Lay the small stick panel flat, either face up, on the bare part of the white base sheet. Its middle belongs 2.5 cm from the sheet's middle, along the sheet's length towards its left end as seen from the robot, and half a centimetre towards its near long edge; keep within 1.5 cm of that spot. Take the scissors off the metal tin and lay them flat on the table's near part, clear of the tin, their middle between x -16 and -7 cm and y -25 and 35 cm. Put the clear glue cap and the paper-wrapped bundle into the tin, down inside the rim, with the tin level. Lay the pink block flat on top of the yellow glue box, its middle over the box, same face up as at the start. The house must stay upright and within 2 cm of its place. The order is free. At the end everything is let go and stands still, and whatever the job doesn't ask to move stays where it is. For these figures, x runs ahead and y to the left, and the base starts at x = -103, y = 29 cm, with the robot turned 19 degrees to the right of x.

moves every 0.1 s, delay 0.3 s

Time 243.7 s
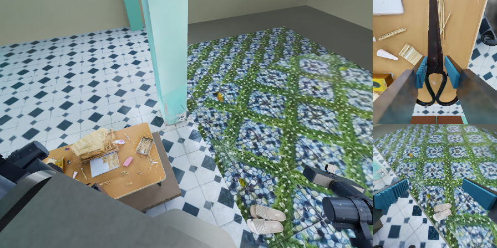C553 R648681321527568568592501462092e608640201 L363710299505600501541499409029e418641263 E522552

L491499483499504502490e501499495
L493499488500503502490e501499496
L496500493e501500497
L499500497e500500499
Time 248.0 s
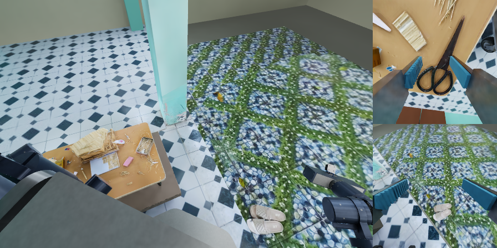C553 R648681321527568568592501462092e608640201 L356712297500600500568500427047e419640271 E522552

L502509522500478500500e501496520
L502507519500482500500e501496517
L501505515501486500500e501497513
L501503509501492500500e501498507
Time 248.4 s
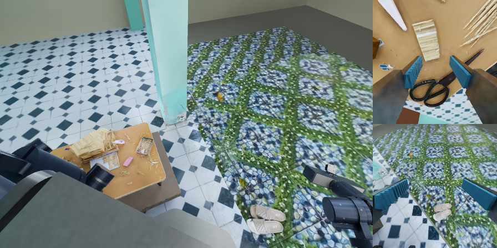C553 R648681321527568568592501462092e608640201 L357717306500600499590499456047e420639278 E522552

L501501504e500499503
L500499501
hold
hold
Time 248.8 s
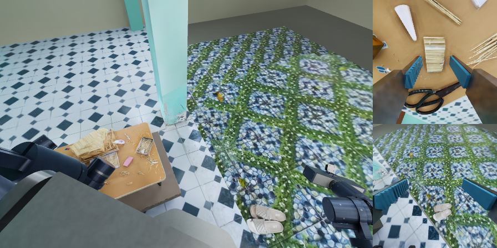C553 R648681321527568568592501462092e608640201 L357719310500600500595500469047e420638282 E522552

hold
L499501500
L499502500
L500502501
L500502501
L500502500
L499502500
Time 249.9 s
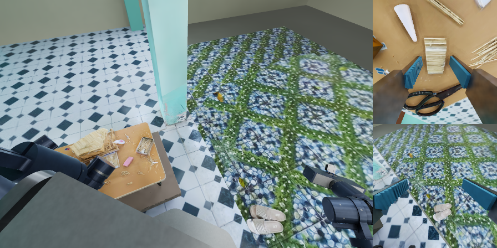C553 R648681321527568568592501462092e608640201 L357720311500600500595500469047e420638283 E522552

L500502500
L500501500
L500501500
L500502500
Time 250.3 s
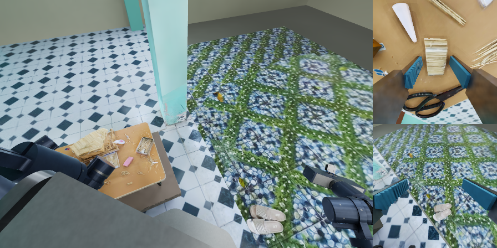C553 R648681321527568568592501462092e608640201 L357721311500600500595500469047e420638283 E522552

hold
L500501500
L499501500
L499501500
L500501500
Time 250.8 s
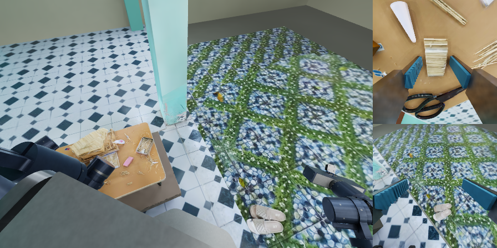C553 R648681321527568568592501462092e608640201 L357721311500600500595500469047e420638283 E522552

L500502500
hold
L500500500
hold
L500499500
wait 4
L500500500500500500495
L500500500500500500495
L500500500500500500495
L501500500500500500495
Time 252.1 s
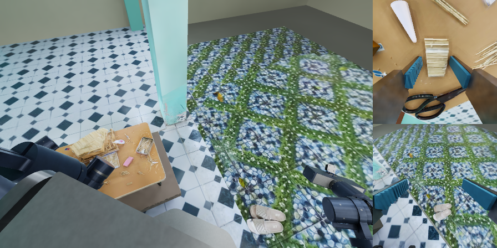C553 R648681321527568568592501462092e608640201 L356721311500600500595500469044e419638283 E522552

L500500500500500500495
L500500500500500500495
L500500500500500500495
L500500500500500500495
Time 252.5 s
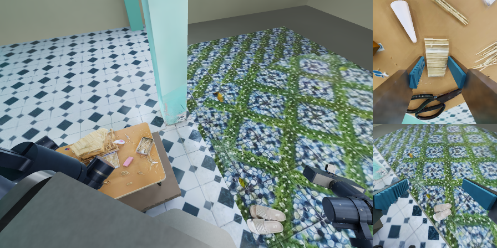C553 R648681321527568568592501462092e608640201 L356721311500600500595500469038e419638283 E522552

L500500500500500500495
L500500500500500500495
L500500500500500500495
L500493500500500500507
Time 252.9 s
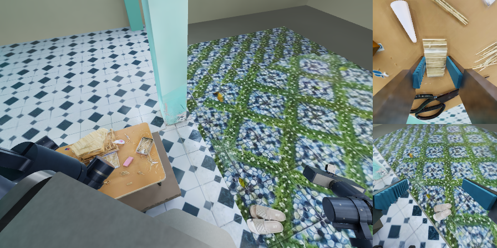C553 R648681321527568568592501462092e608640201 L356721311500600500595500469033e419638283 E522552

L500486500
L506476505500508500500
L511467511500516500500
L514465513500518500500
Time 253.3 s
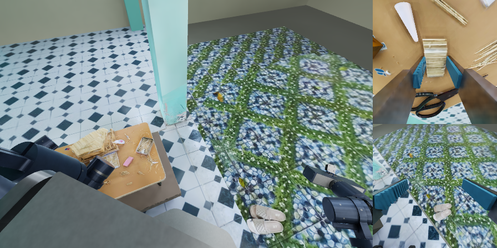C553 R648681321527568568592501462092e608640201 L356719311500600500595500470033e420638283 E522552

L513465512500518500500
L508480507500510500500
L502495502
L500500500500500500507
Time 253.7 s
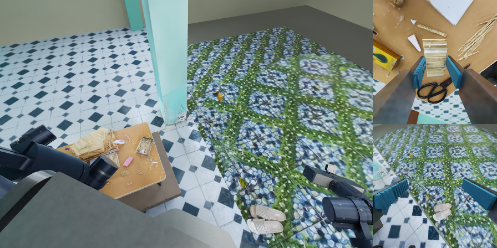C553 R648681321527568568592501462092e608640201 L361704316500600500584500446031e422638284 E522552

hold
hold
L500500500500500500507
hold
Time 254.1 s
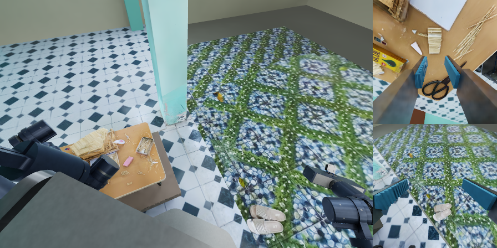C553 R648681321527568568592501462092e608640201 L362703316500600501583500444029e422638285 E522552

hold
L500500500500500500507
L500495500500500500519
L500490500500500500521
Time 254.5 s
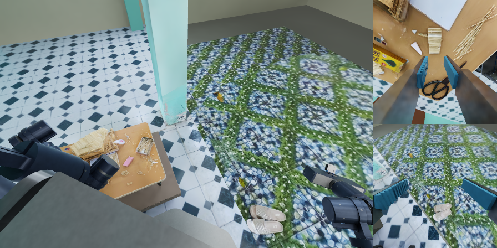C553 R648681321527568568592501462092e608640201 L362703316500600501583500444027e422638285 E522552

L500493500500500500506
L500498500
hold
hold
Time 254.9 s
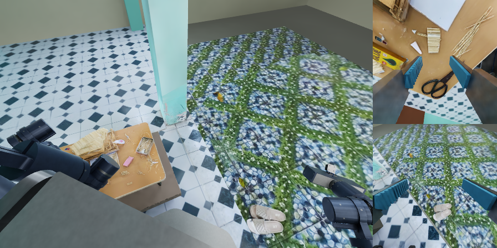C553 R648681321527568568592501462092e608640201 L362701316500600500583500445046e422637285 E522552

L499510505e497502495
L502534515500501501500e491506484
L508553516e488508475
L510546508499502499500e489506479
L505521500e494502491
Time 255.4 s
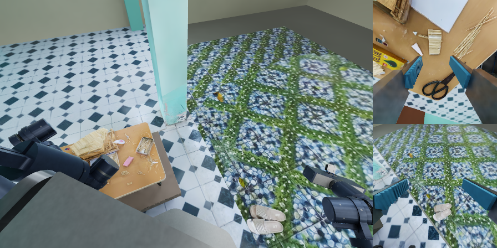C553 R648681321527568568592501462092e608640201 L362704319500600501583501444046e421638284 E522552

L501504499
hold
hold
hold
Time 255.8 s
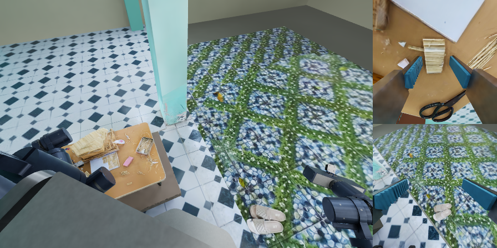C553 R648681321527568568592501462092e608640201 L365719321501600500582499443046e418640277 E522552

L498501498e499500499
L495504495500499500500e497501497
L493504494e496501497
L496502497e498500499
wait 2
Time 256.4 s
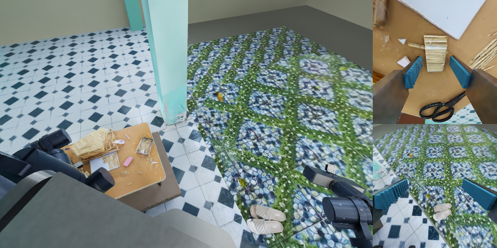C553 R648681321527568568592501462092e608640201 L363719320500600500583500444046e417640277 E522552

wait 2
L500501500
L500502500
L500502500
L500502500
L500502500
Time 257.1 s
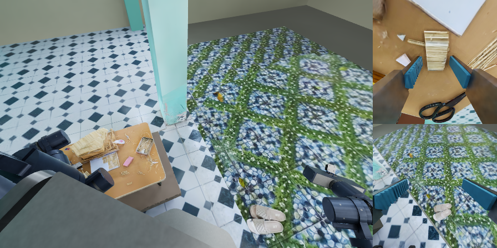C553 R648681321527568568592501462092e608640201 L363720320500600500583500444046e417640277 E522552

L500503500
L500502500
L500501500
L500501500
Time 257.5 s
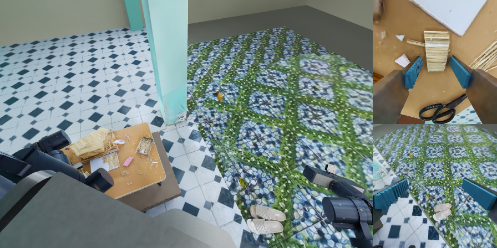C553 R648681321527568568592501462092e608640201 L363721320500600500582500443046e417640277 E522552

L500502500
hold
L500501499
L500500500
L500500500
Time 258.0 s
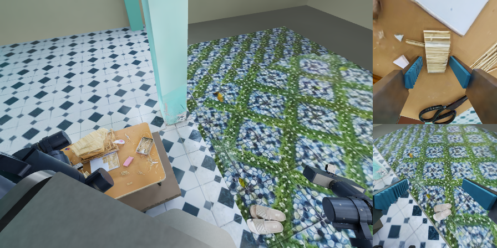C553 R648681321527568568592501462092e608640201 L363721320500600500582500443046e417640276 E522552

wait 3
L500499500
L500499500500500500495
L500500500500500500495
L500500500500500500495
L500500499500500500495
L500500500500500500495
L500500500500500500495
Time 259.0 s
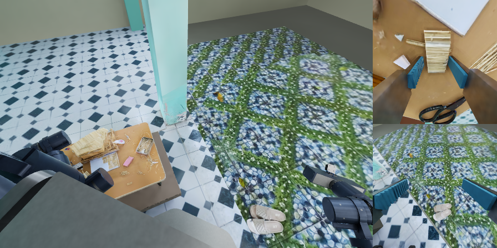C553 R648681321527568568592501462092e608640201 L363721320500600500582500443040e416640276 E522552

L500500500500500500495
L500500500500500500495
L500500500500500500495
L500500500500500500495
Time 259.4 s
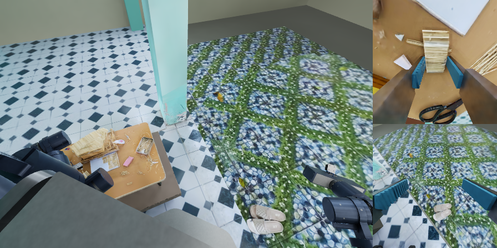C553 R648681321527568568592501462092e608640201 L363721320500600500582500443034e416640276 E522552

L500500500500500500495
L500493500500500500507
L500486500
L505475506500508500500
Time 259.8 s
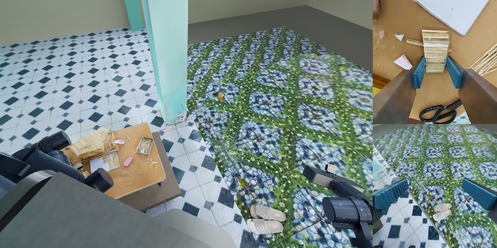C553 R648681321527568568592501462092e608640201 L363721320500600500582500443033e416640276 E522552

L511467511500516500500
L513465513500518500500
L513465513500518500500
L508479508500510500500
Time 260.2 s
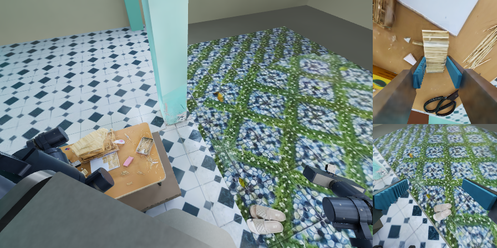C553 R648681321527568568592501462092e608640201 L364714321500600500578500437033e417640277 E522552

L502495502
hold
hold
L498498503501503500500e497500499
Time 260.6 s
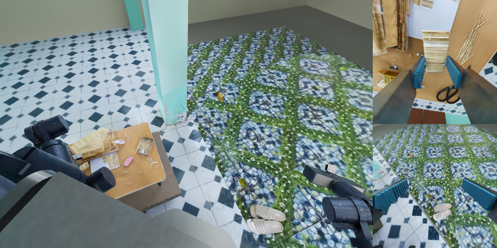C553 R648681321527568568592501462092e608640201 L368703326500600500564500423033e417640279 E522552

L493494512502512502500e488502498
L489491523504523504500e477503495
L489488531505533505500e467503492
L493486534504542506500e459502491
L500488531503548506500e454499490
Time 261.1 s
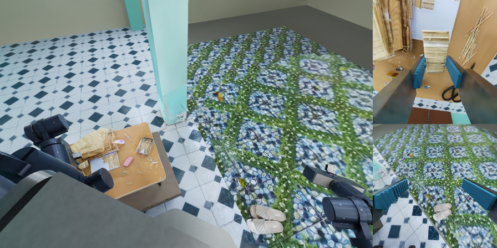C553 R648681321527568568592501462092e608640201 L366701330498600503549504413033e411640278 E522552

L510493524500551505500e453496490
L519498513497552504500e453493491
L525504501495551502500e457491491
L526508490493546501500e462490493
